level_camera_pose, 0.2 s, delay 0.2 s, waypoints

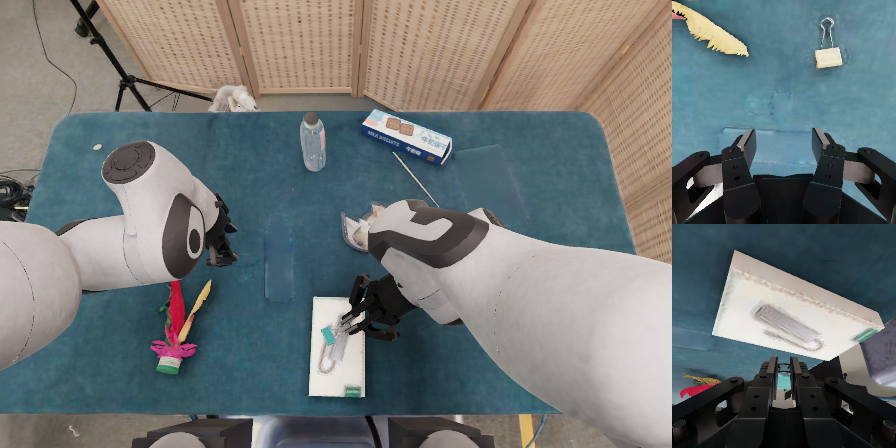R 28 777 108, -61 73 -31, 43 -2 -90, 11. L -211 761 263, 14 99 2, -15 0 99, 50. Camera 873, 0 93 37, 100 0 0
R507694277439573469543498410011 L447690316514599502485500599050

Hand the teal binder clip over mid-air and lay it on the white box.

R506697270444575464555500416000 L435696325506600501478500598050
